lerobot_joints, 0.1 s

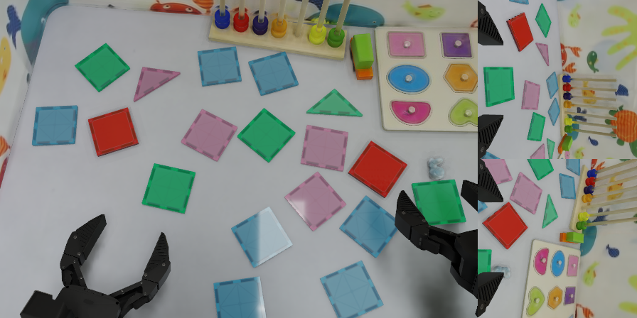R joints 28 -30 -20 -157 -62 68 -24, 372 -220 111, 75 21 -63, 27 -96 -1, 89. L joints 66 12 7 -144 9 3 -4, 282 211 79, 92 -18 -35, -19 -98 -1, 89. Camera 159 41 752, 34 4 -94, 10 -99 0
{"right_j1.pos": 28.1, "right_j2.pos": -30.0, "right_j3.pos": -19.7, "right_j4.pos": -156.9, "right_j5.pos": -61.9, "right_j6.pos": 67.8, "right_j7.pos": -24.1, "right_grip.pos": 83, "left_j1.pos": 66.3, "left_j2.pos": 12.4, "left_j3.pos": 6.8, "left_j4.pos": -144.4, "left_j5.pos": 8.5, "left_j6.pos": 2.8, "left_j7.pos": -4.0, "left_grip.pos": 83}

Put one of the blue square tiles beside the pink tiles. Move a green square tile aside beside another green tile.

{"right_j1.pos": 21.1, "right_j2.pos": -39.6, "right_j3.pos": -17.2, "right_j4.pos": -151.7, "right_j5.pos": -69.4, "right_j6.pos": 72.9, "right_j7.pos": -20.5, "right_grip.pos": 82, "left_j1.pos": 51.4, "left_j2.pos": 19.4, "left_j3.pos": 1.1, "left_j4.pos": -146.2, "left_j5.pos": 10.0, "left_j6.pos": 20.3, "left_j7.pos": -2.1, "left_grip.pos": 82}
